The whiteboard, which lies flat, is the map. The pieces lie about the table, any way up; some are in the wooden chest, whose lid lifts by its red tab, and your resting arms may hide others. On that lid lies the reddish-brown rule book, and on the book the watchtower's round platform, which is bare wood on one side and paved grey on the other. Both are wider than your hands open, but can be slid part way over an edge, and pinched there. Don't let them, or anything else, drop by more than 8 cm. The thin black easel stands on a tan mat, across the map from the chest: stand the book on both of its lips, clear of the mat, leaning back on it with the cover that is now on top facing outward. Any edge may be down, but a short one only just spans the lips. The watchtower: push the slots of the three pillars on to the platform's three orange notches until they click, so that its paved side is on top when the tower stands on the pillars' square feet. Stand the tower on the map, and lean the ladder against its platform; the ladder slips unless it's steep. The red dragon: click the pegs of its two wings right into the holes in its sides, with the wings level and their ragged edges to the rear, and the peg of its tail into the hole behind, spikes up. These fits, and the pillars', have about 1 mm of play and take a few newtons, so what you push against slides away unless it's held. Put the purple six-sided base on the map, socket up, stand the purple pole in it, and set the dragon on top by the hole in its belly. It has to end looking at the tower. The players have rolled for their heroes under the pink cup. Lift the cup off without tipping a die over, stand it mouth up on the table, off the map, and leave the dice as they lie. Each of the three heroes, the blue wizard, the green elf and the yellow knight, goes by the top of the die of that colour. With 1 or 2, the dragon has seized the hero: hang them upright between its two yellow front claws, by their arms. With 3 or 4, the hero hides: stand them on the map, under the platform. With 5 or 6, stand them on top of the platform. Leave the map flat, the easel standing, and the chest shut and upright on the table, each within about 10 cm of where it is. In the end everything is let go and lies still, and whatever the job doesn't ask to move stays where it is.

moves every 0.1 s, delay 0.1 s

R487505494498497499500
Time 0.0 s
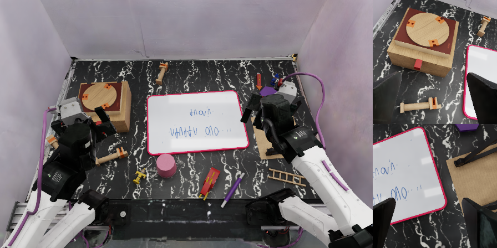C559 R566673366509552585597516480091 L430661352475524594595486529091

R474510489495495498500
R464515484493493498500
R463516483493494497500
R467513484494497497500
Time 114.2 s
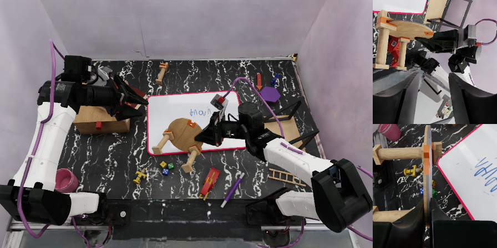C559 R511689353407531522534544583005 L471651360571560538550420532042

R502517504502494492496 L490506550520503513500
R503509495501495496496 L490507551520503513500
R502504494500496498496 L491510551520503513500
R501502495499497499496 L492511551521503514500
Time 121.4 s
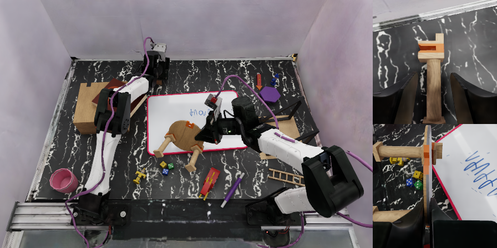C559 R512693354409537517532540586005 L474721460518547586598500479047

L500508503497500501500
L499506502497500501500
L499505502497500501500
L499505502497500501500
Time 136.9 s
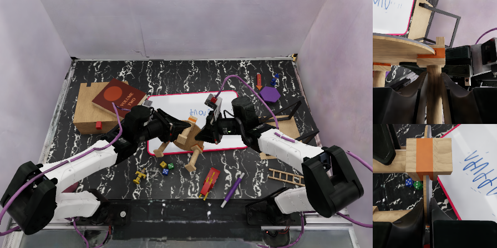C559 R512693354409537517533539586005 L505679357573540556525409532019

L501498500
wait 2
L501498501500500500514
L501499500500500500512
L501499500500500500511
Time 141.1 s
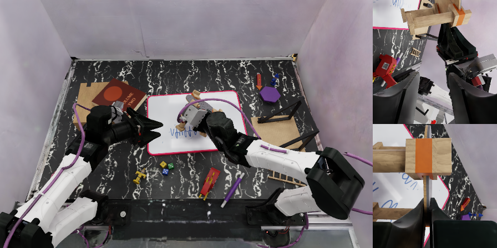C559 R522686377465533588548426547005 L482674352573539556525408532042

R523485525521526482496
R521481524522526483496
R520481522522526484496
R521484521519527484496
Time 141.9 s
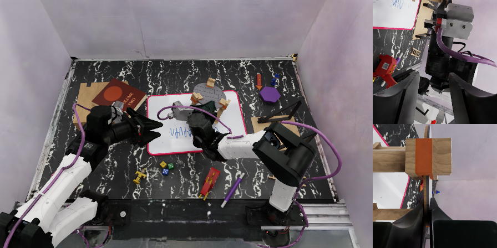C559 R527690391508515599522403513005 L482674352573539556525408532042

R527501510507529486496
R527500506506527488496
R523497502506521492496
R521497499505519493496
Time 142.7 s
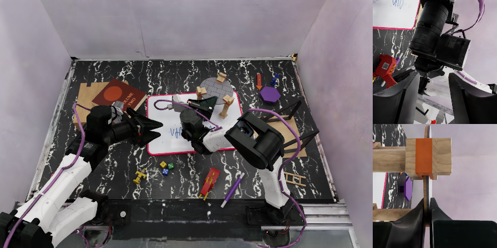C559 R532692397533504594507400502005 L482674352573539556525408532042

R517505498502516493496
R516503495501513495496
R514500494501511498496
R512498494501509500496
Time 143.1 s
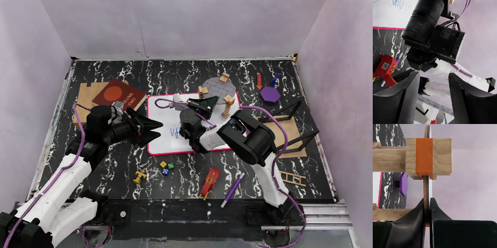C559 R533693398539501592501400500005 L482674352573539556525408532042

R511499494501509500496
R511500494500508500496
R510501495500507499496
R508502496500506499496
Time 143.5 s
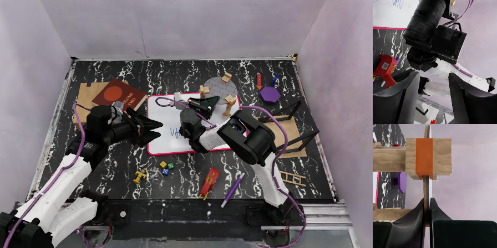C559 R534692398543500590501400499005 L482674352573539556525409532042

R505502497500504499496
R502503498
R499503500
R498502501
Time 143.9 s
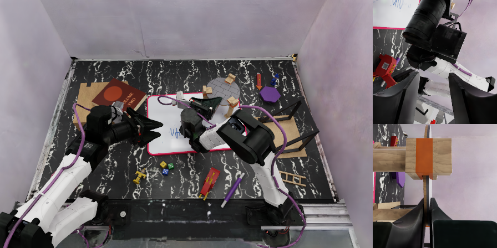C559 R537692397548499588501400499005 L482674352573539556525409532042

R498501501
R498501501
R498501501
R498507500
R498512500
R498515499499499500496
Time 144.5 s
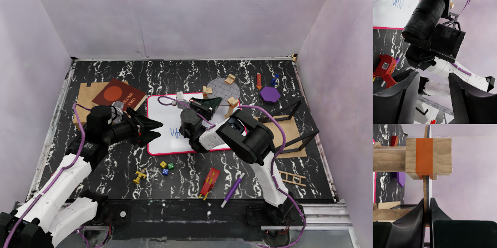C559 R536693397548499588501400499005 L482674352573539556525409532042

R498514499
R498510499
R498509499499499501496
R498510499
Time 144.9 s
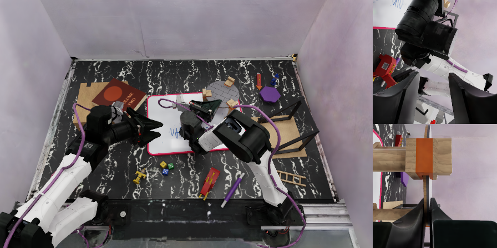C559 R537697397548500588499400501005 L482674352573539556525408532042

R499510499
R499510499
R499510499
R499507499
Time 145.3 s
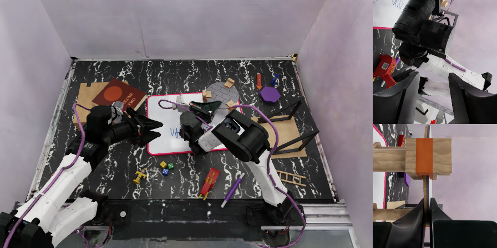C559 R537700397548501588499400501005 L482674352573539556525408532042

R499504499
R499504499
R499504499
R499504499
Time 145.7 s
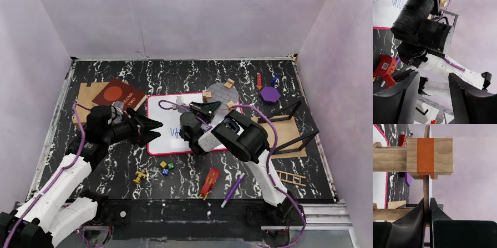C559 R537700397548501588500400501005 L482674352573539556525408532042

R499504499
R499503499
R499503499
R499503499499500499530
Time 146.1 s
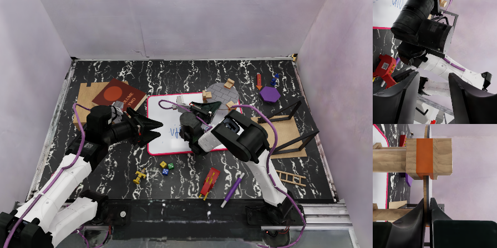C559 R537700397548501588501400500005 L482674352573539556525408532042

R499503499499500499530
R499503499499500499526
hold
hold
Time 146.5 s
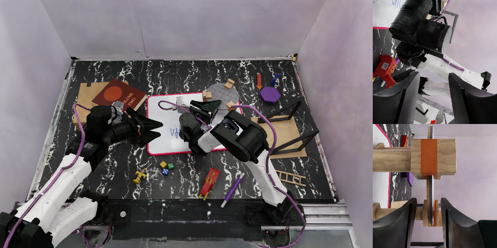C559 R536701396548501588501400500034 L482674352573539556525408532042

hold
hold
hold
hold
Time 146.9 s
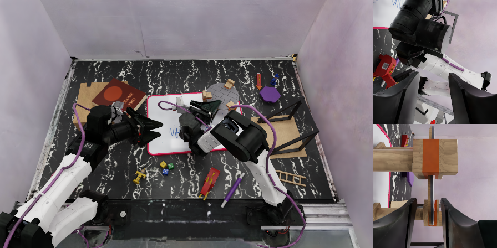C559 R536701396548501588500400501034 L482674352573539556525408532042

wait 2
R496498493 L492492490
R493498486 L484484480499500501500
R489497479 L477477470
R493497481 L483480472
R495497480 L484479470499504502500
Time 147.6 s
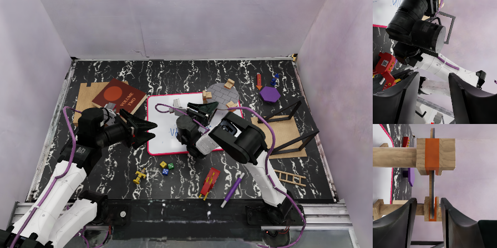C559 R532701394546501589500400501034 L477670348571538559523408531042

R496496480 L484481467497505502500
R494496477500503501500 L479479463497504502500
R495495480 L485481467498504501500
R484496487500496503500 L495489473498506501500
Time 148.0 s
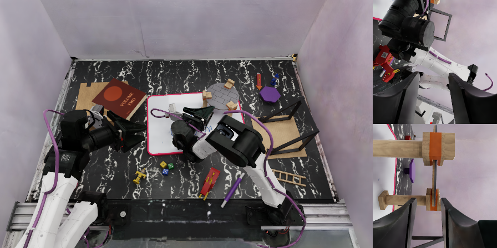C559 R529702389545501589499400502034 L470663342570538561523408531042

R475494495501492506500 L503499480497507500500
R470493499501489508500 L504501486497506500500
R459492503501485511500 L503498490499505500500
R453493506501483513500 L502497491499504501500
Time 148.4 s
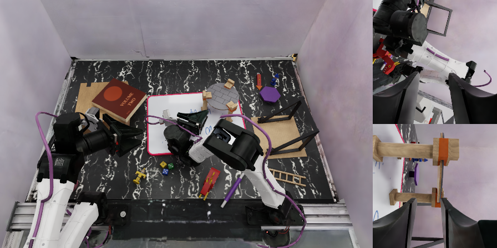C559 R522704386538504592499400504034 L469662338571539559523408532042

R456494507501484513500 L502497492500504501500
R455496507500483514500 L501496494
R453500506499481515500 L501496496
R462502505498485513500 L501497498
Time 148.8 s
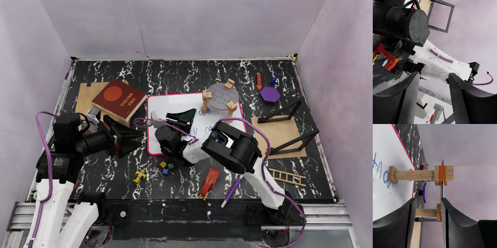C559 R509704388523507597509401505034 L470662336573539556525409532042

R460503504498483515500
R458505503497483517500
R457506503497481520500
R456505503496481523500
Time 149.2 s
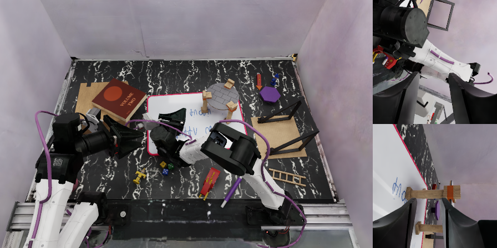C559 R498705389507511599521403510034 L470662336573539556525408531042

R461504502496482525500
R464503502495483526500
R467500502495483527500
R468496501495483529500
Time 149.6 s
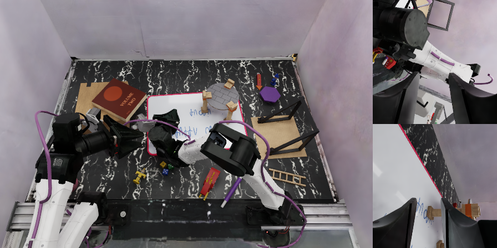C559 R488708389488516598537409519034 L470662336573539556525408531042

R472493501495484530500
R476489500495485531500
R481486500494486531500
R484482500494487532500
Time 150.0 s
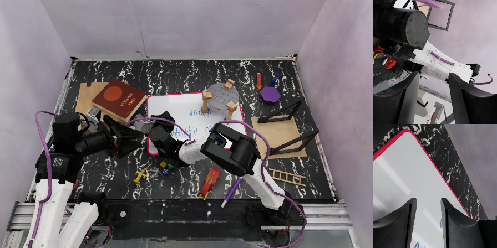C559 R480712388470519593551420533034 L470662336573539556525408531042

R484476499494487533509
R483470497495487534509
R482469494494486534513
R482469492493486533507
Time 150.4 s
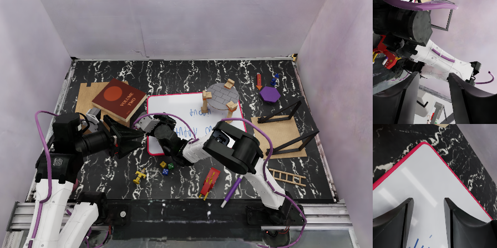C559 R476714387456520588563437545043 L470662336573539556525408531042

R482471489492486532511
R482471487491486532507
R481473483489486531511
R481475480487486530506
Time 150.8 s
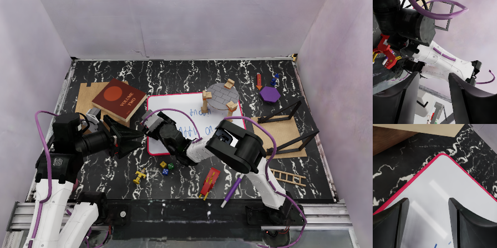C559 R471714384443518580569458559055 L470662336573539556525408531042

R481478477485487528510
R480481474483488526506
R482484473481491524511
R484486472479493522507
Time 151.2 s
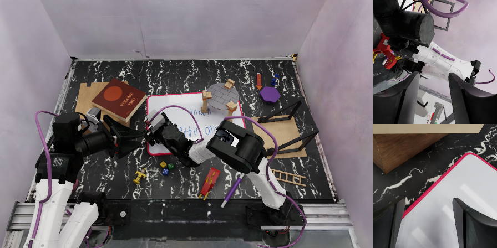C559 R466715378432519571569483571067 L470662336573539556525408531042

R491487476477498520511
R496488478476501518507
R503486485476505518511
R508484491477508519506
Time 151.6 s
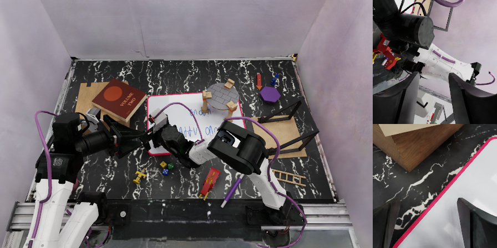C559 R464716372429523566569510572079 L470661336573539556525408531042

R512482499478509520507
R515480505479511521500
R515476510480510522500
R517473516481510524500
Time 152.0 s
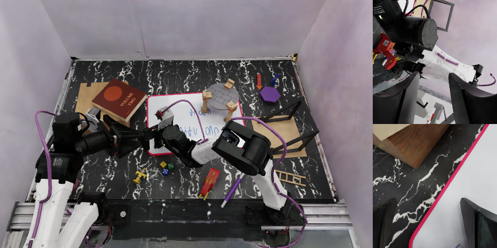C559 R465716370430527566571535561086 L470661336573539556525408531042

R514471518482509525500
R512470517483507526500
R508469516484504527500
R506467516485502528500
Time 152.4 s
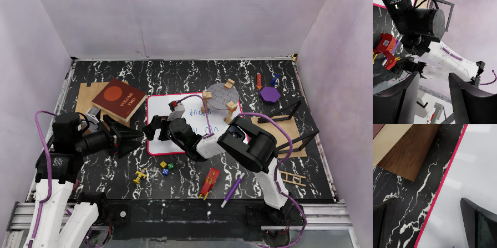C559 R470713376433527569569558544087 L470661336573539556525408531042

R503465518486500529500
R500463519486499530500
R496464520487496530500
R493466520487494530500
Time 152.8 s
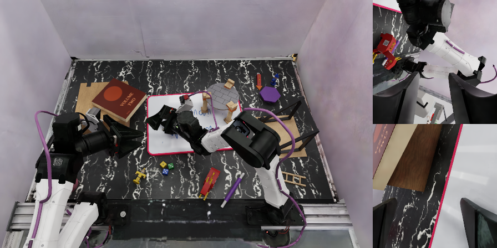C559 R472708383429524567553580527087 L470661336573539556525408531042

R490469521488491529500
R492475520487489528500
R493477518487487526500
R494477517488485526500
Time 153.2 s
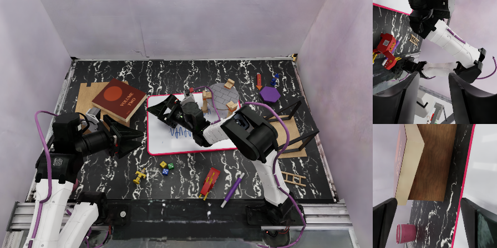C559 R471705389423518561534592517087 L470661336573539556525408531042

R496479514488483525500
R498480513489481524500
R495483510491482520500
R492483508493484517500
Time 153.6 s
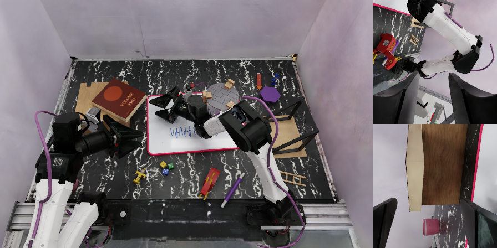C559 R470705396414510550514599504087 L470661336573539556525408531042

R492482503497488513500
R491481501500492509500
R492483500503495506500
R491484502504497505500
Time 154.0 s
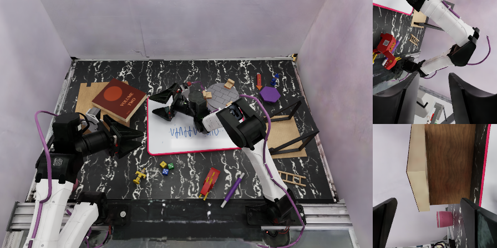C559 R468704398409505541504600496087 L470661336573539556525408531042

R491488504504498504500
R491492504503498503500
R490494502503498502500
R491495501503498502500
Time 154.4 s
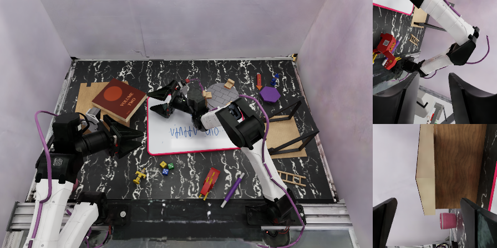C559 R466702400409502540501600498087 L470661336573539556525408531042

R494495499503499501500
R496495499
R498496499
R499495500
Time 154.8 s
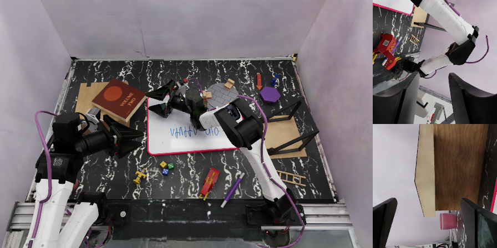C559 R465702400408502540501600498087 L470661336573539556525408531042

R499494500503499502500
R499494500503499502500
R499494500503499502500
R499495500
R499496499
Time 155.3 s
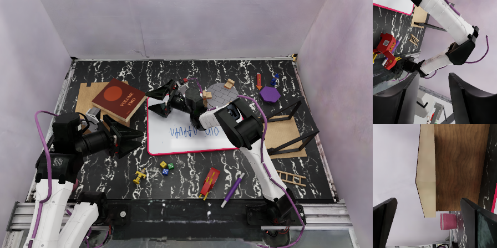C559 R465701400408501540501600498087 L470661336573539556525408531042

R499498499
hold
hold
hold
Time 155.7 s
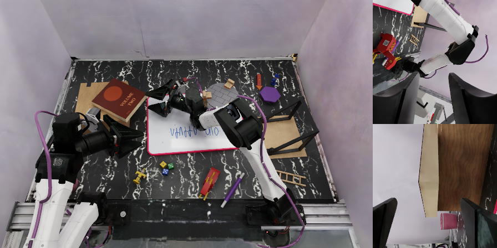C559 R464700400408499539499600500087 L470661336573539556525408531042

hold
hold
R495500502
R491500503
R487500505
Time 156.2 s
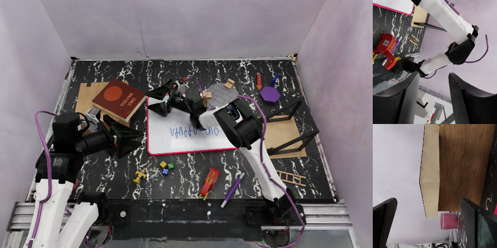C559 R464700400408499539499600501087 L470661336573539556525408531042

R485503505
R485506506497501498500
R486509507496502497500
R487510509496502497500
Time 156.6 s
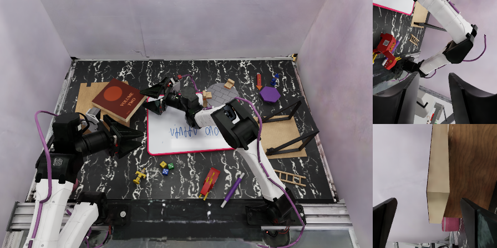C559 R458698401407496536497600504087 L470661336573539556525408531042

R487510510496503497500
R492509510496504497500
R493510509496504497500
R494510509496504497500
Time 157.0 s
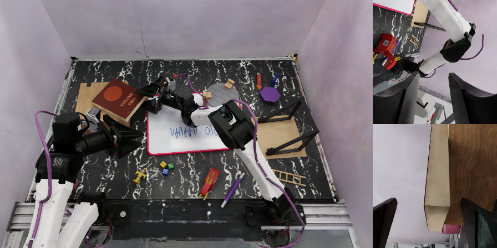C559 R454698401407496535497600503087 L470661336573539556525408531042

R493508510497504497500
R492508510497504497500
R492508509496503497500
R492508509497503497500
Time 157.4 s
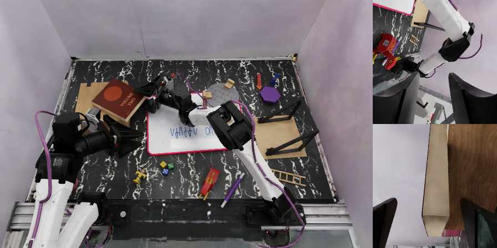C559 R452698403407496536497600503087 L470661336573539556525408531042

R494509508497503497500
R498510507497504497500
R500510506496504497500
R501509506497504497500
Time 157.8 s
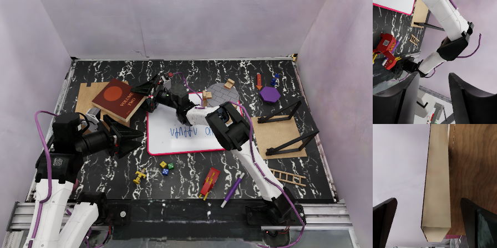C559 R450698403407496535497600503087 L470661336573539556525408531042

R501509506497504497500
R501509506497504497500
R501507505498503498500
R501505503498502498500
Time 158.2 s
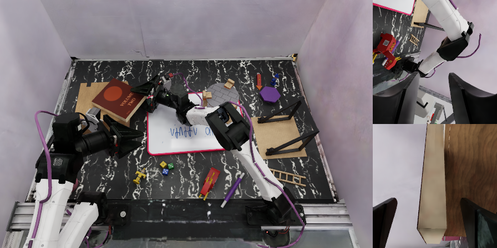C559 R450699404407499538499600501087 L470661336573539556525408531042

R501503502
R501502501
hold
hold
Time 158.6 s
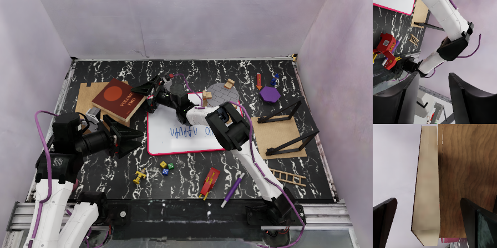C559 R450701405408500539500600499087 L470661336573539556525408531042

hold
hold
R500498499501500501461
R500497499501500501461
R500497499501500501460
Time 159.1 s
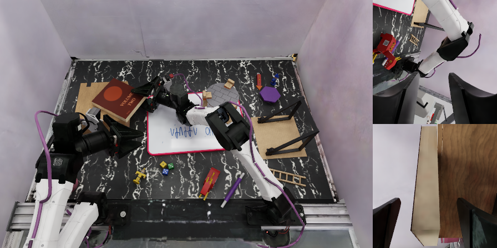C559 R450701405408500539500600500063 L470661336573539556525408531042

R500497500501500501460
R500497499501500501460
R500497499501500501470
R500498499500500500475
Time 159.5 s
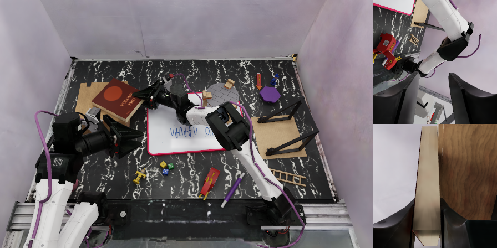C559 R450700405408500539500600500026 L470661336573539556525408531042

R500498499500500500475
R500498499500500500475
R500498499
R501498500
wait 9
R504491498
R507484496
R510477495
R511470495
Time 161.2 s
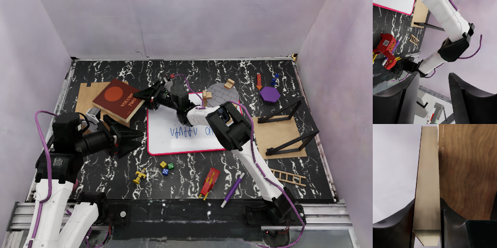C559 R451700404408501540501600500026 L470661336573539556525408531042

R507472497
R504473500501499503490
R502475502502498504490
R502475502502498504490
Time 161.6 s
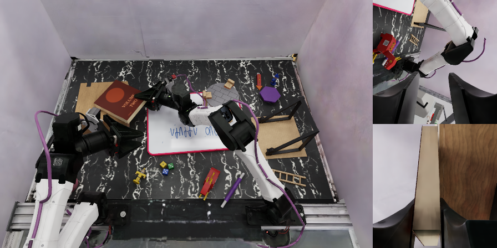C559 R453699402408504540504600498026 L470661336573539556525408531042

R502475502502498504490
R502475502502498504490
R501476502503499504490
R500476502503499504490
R499477502503500505490
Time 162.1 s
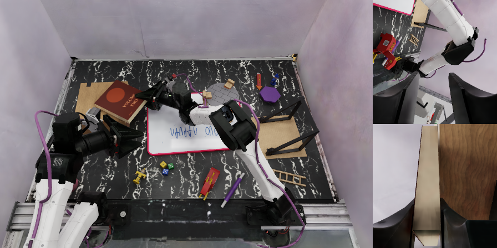C559 R453699402408505539504600497026 L470661336573539556525408531042

R499478501503500505490
R498479501504500505490
R498480501504500504490
R498482501504500504490
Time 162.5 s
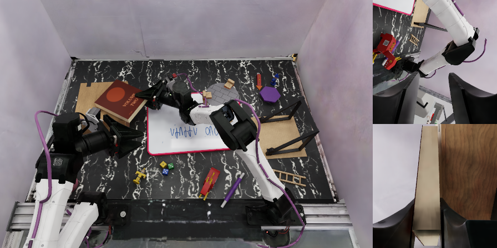C559 R453698402408505539504600496026 L470661336573539556525408531042

R499484501504500504490
R499488501503500503490
R499493501502500502490
R499497500
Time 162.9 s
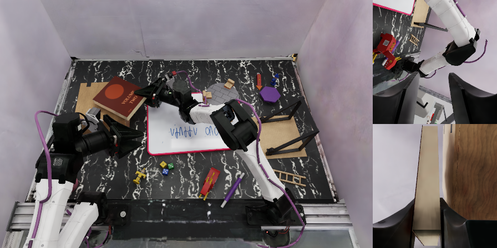C559 R453694403408501539501600499026 L470661336573539556525408531042

R500500500
R500503500
R500504500
R500504500
